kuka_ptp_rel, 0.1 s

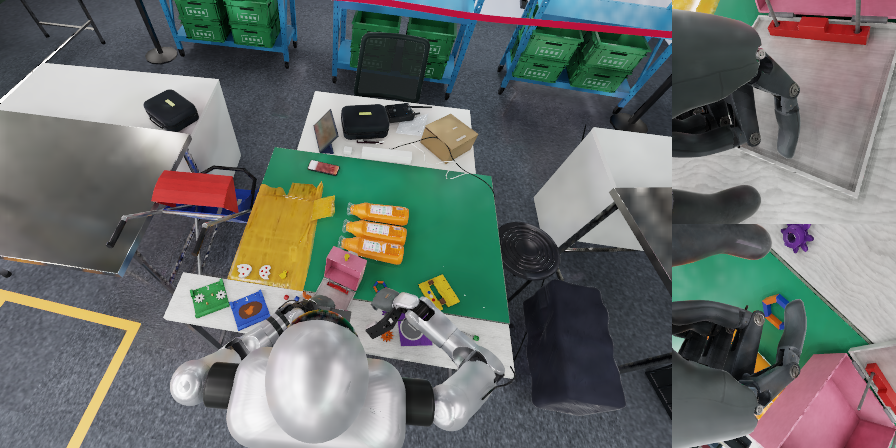R joints -35 -38 57 -99 49 35 -11, 339 -192 100, 3 4 -100, 45 89 5, 32, tips 17 101 121, 8 132 139, -4 97 79, -24 102 82, -45 98 76. L joints -22 1 -47 -73 -36 -28 22, 323 5 26, -19 -28 -94, -81 59 -1, 26, tips 2 -104 118, -4 -129 141, -11 -95 78, -31 -98 78, -52 -94 71. Camera -85 -23 1341, 54 2 -84, 8 -100 3

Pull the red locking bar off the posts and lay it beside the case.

R: PTP_REL {A1 3.58, A2 -2.79, A3 0.03, A4 -1.05, A5 0.36, A6 -3.16, A7 0.71}
R: GRIP(38.5)
R: SET_thumb({thumb_x -0.5, thumb_y -1.2, thumb_z 1.2})
R: SET_index({index_x -0.1, index_y 1.4, index_z 0.5})
L: PTP_REL {A1 0.00, A2 -0.20, A3 -0.05, A4 0.05, A5 0.02, A6 0.00, A7 -0.02}
L: GRIP(29.9)
